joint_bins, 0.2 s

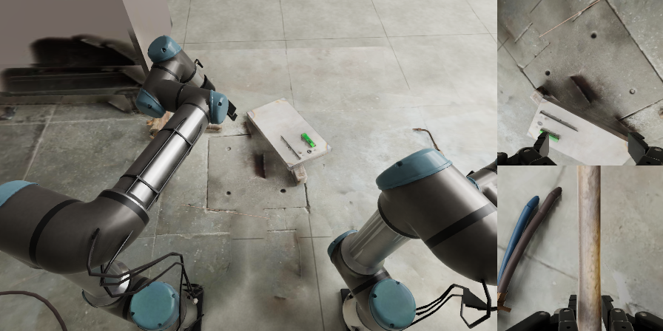R joints 26 -89 127 -128 -90 -91, 301 -624 96, 0 1 -100, -45 89 1, 30. L joints 70 -85 94 -114 -111 11, 560 137 327, 10 -42 -90, 57 77 -30, 87. Camera -110 43 1075, 53 2 -84, 0 -100 -2

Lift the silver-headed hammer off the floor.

129 128 128 128 128 129 0 128 128 128 128 128 128 254
